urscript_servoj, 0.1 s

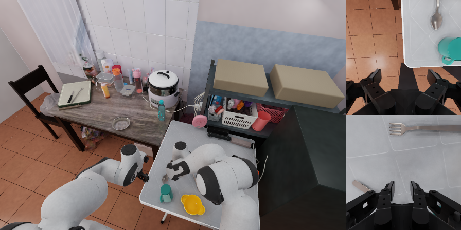R joints 10 26 13 -131 -13 156 58, 472 -30 64, -1 0 -100, -93 -37 1, 30. L joints -14 -25 7 -166 5 141 -41, 333 208 208, 0 0 -100, -26 -97 0, 85. Camera -47 -11 1188, 69 4 -72, 10 -99 3
servoj([0.1793, 0.4532, 0.2247, -2.2928, -0.2289, 2.7157, 1.0047]) # right
rq_move(164) # right
servoj([-0.2399, -0.4379, 0.1288, -2.8969, 0.0867, 2.4611, -0.7129]) # left
rq_move(0) # left

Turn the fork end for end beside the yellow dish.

servoj([0.2244, 0.4130, 0.1337, -2.3552, -0.1478, 2.7589, 1.3177]) # right
